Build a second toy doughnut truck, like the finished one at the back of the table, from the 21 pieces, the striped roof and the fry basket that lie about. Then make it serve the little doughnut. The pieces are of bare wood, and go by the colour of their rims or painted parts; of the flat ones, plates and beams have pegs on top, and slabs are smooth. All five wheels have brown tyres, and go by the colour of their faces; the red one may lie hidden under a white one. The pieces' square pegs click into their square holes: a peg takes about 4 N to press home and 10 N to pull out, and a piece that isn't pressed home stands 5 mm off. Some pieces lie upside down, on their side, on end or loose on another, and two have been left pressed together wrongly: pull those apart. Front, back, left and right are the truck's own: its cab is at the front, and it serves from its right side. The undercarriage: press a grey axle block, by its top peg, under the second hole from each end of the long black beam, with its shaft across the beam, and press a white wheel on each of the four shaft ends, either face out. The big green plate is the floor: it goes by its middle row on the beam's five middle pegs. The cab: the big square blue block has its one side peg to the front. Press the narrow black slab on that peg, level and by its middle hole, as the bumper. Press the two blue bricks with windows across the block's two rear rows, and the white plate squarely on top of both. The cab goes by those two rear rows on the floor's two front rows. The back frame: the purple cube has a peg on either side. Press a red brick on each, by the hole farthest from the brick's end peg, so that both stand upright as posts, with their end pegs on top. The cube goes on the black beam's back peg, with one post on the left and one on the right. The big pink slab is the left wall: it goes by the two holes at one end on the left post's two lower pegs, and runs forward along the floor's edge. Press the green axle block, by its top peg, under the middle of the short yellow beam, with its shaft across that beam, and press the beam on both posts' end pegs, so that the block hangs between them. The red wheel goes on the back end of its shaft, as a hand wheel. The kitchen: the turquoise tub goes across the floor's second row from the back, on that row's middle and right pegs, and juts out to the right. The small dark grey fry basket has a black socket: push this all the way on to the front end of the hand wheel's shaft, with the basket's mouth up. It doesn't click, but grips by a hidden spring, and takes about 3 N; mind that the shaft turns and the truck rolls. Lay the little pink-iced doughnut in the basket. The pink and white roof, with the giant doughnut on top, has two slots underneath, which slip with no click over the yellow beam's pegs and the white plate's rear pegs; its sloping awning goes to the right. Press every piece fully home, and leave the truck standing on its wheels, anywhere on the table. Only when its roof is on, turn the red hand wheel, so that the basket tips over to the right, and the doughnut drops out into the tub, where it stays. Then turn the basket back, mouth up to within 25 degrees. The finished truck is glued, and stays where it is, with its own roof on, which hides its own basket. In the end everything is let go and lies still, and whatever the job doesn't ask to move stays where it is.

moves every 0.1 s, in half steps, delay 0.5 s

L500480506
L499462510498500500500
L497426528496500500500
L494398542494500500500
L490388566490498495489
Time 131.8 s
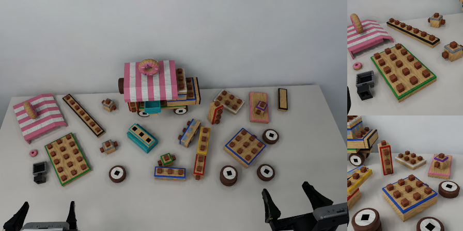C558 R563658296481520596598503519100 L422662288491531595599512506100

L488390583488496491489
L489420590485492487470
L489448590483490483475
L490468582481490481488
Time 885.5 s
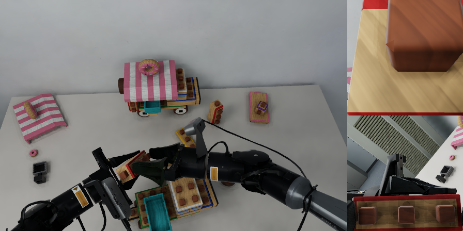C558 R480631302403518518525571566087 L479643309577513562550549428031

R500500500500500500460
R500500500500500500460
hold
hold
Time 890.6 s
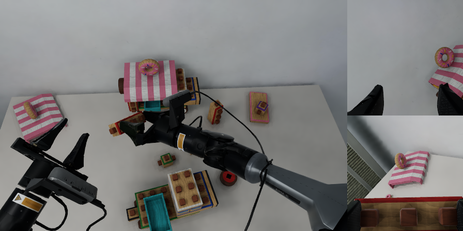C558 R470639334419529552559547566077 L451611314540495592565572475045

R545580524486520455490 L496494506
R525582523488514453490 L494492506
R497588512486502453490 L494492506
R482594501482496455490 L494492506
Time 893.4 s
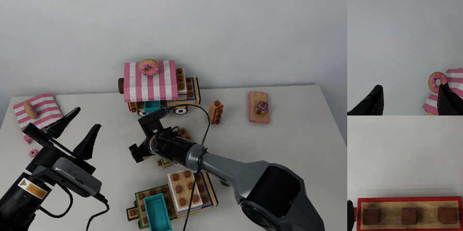C558 R476688339471585545586502552090 L456608316549492587564571471045

R508512498 L496498504
R508504494 L496498504
R510496493 L496498504
R515488489 L496500504
R517482487 L496500504
R517478485 L496500502
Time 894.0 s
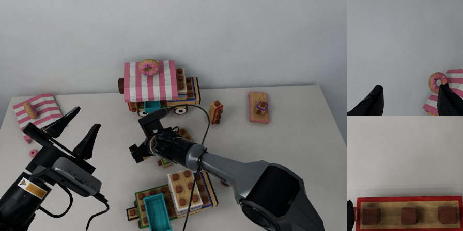C558 R476689339472585545586502552090 L456607316549491587564571471045

R515484487 L496500502
R513488487 L496500502
R513490487 L496500502
R513488485 L496500502
R513492487 L496500502
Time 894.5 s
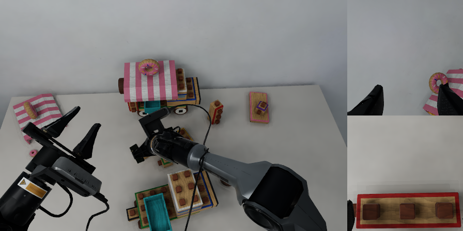C558 R477686338471585545586502551090 L456607316549491587564571471045

R513492487 L496500502
R513494489
R511496489
R511498491
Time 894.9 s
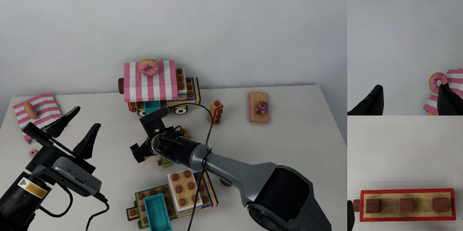C558 R478684338471585545586502551090 L456607316549491587564571471045

R509500490
R508502492
R508502492
R508502492
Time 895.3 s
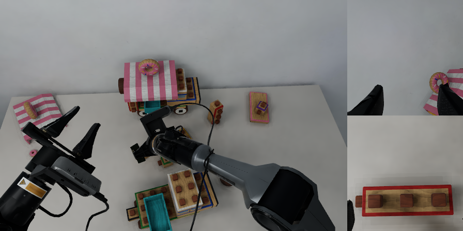C558 R478683337471585545586502551090 L455607316548491587564571472045

R508500492
R508502492
R508502492
R508500492
R508502492
R508502492
R508500492
R508500492
R508502492
R508502492
R508500492
R508500492
R508502492
R508500492
R508500494
R510502495
R508500492
R508500494
R510500495
R518486503500502498500 L499480510502500500500
R525472511502504498500 L499458518506498500500
R545444522504510502500 L494426540512492501500
R562422533506516504500 L489406555514488501500
R570418534506518504500 L480424569506484498500
R569426530506516502500 L474450577500480496500
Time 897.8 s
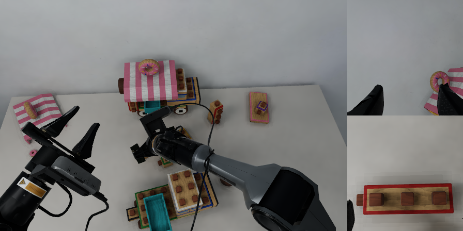C558 R478682337471584545586502551090 L455605317548491587564572473045

R565436523504514502500 L472474581494478494500
R549462513502510500500 L481490557494484496500
R550462511500510500500 L489504559490486493500
R556458509502512500500 L496510566488488493500
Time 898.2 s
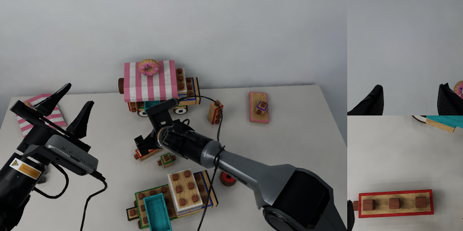C558 R485669342471581551589504545090 L452591326541485590565573482045

R563448511502514500500 L498514582484486491500
R552460509502510500500 L499514560488490493500
R554458507502510500500 L492528544484488497500
R558452507504512500500 L486538533480486499500
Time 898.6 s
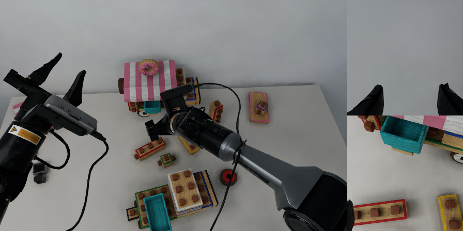C558 R491661345471579554591505541090 L449590337532488594569571485045

R566444506504514502500 L482546531478484501500
R572440504504514502500 L473556525474482503500
R574440504504516502500 L467564518472480504500
R564456499502512500500 L471552510476484505500
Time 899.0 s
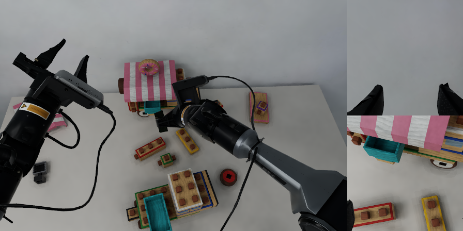C558 R498652347473577558593506536090 L447594348523496597573567485045

R558460497502512500500 L470558504472482506500
R556462495502510500500 L466566502468480506500
R542476494500508500500 L476552501474486505500
R534484496500506500500 L501556514472494501500
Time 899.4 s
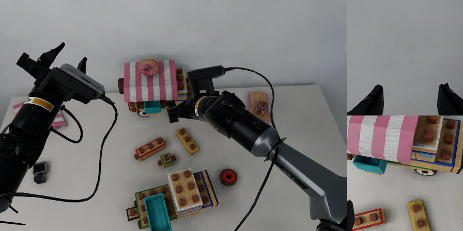C558 R506643349474574563595508530090 L442602352513509599574566484045

R528490496 L526558529472500499500
R528494496498504498500 L534558532472502497500
R522496495 L543564528472504497500
R516500495 L549566525470506496500
